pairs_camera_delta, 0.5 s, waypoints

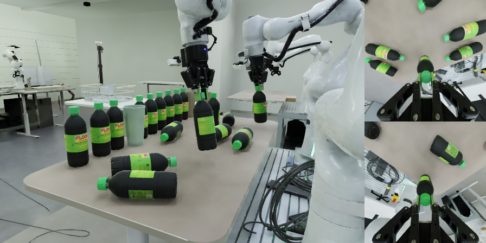R 396 -172 1272, 19 94 28, -30 -22 93, 31. L 63 -83 822, 11 99 10, 75 -15 64, 28. Camera 315, 1 -98 -22

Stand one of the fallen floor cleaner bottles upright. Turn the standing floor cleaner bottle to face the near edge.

R: position x=+6 y=+2 z=+11 rotation rx=-2.0 ry=-0.7 rz=+5.4 grip=-31 | L: position x=+35 y=+10 z=-41 rotation rx=+6.0 ry=+18.8 rz=+7.6 grip=-28
